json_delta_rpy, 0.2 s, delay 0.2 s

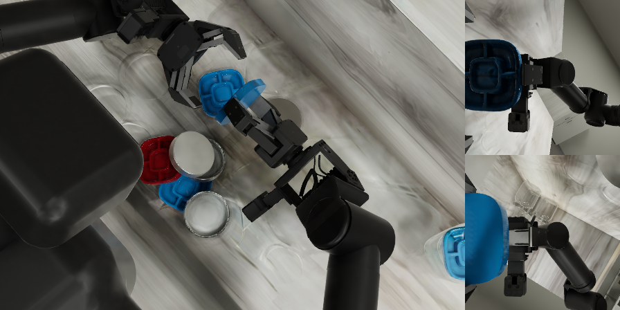R 328 2 207, 0 100 -1, -50 1 87, 89. L 324 31 204, 0 -100 -1, -87 1 -50, 107. Camera 145 -180 1201, 11 12 -99, 74 -68 0

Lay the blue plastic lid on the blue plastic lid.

{"right": {"grip": 0.70}}
